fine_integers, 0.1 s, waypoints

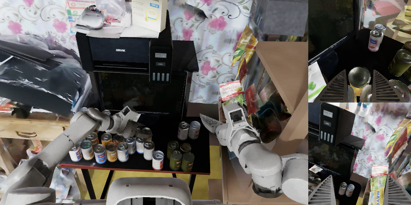R 434 -237 436, 93 5 -36, 16 -94 29, 119. L 648 20 82, 40 -63 -66, -84 -54 1, 61. Camera -180 -1 1040, 73 -1 -68, 0 -100 2
43361,-23722,43587,24307,4572,16830,11895,64756,2036,8221,22420,-12125,10066,6097

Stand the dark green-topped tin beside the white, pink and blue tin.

43361,-23722,43587,24307,4572,16830,11895,64756,2036,7821,22484,-12142,10045,5435
